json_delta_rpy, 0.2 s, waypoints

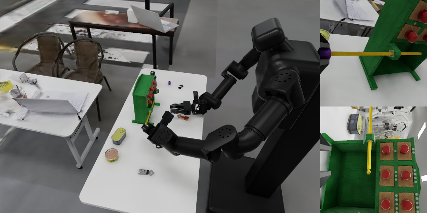R 491 -31 80, 96 29 -3, 29 -96 0, 30. L 597 219 135, 59 -58 -56, -71 -3 -71, 18. Camera 330 950 1042, 17 -70 -69, -97 -24 0

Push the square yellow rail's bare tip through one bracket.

{"right": {"position": {"x": 0.2, "y": 0.2, "z": 0.1}, "rotation": {"roll": 0.0, "pitch": 0.0, "yaw": -0.1}}, "left": {"position": {"x": 0.6, "y": -14.1, "z": 1.0}, "rotation": {"roll": -0.1, "pitch": -0.1, "yaw": -0.3}, "grip": 0.00}}
